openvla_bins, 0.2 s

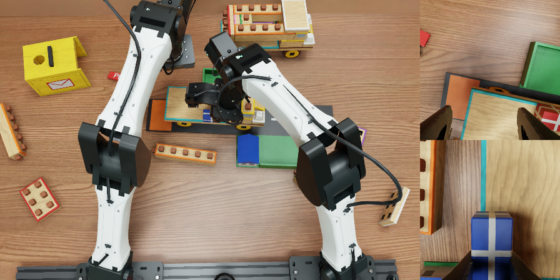R 19 -62 884, -26 36 90, 5 -92 38, 25. L -91 -184 849, -4 8 100, 99 -15 6, 54. Camera 908, 1 -34 -94

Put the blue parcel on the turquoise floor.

128 128 128 128 128 128 31 128 128 128 128 128 128 144
